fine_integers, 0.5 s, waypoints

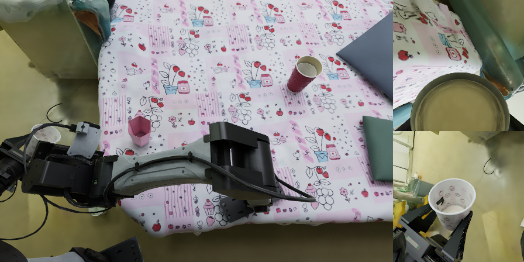R 288 208 614, 79 35 -50, -17 -66 -73, 97. L 362 285 545, 70 -54 -46, 71 55 44, 59. Camera 5 19 1161, 35 -23 -91, -39 -92 8
28795,20850,61391,-21726,6647,-9945,9740,36185,28530,54491,11364,17120,-893,5856

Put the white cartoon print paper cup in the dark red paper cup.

31806,22447,60375,-21643,6549,-10017,9748,36175,28577,54441,11363,17121,-919,5744
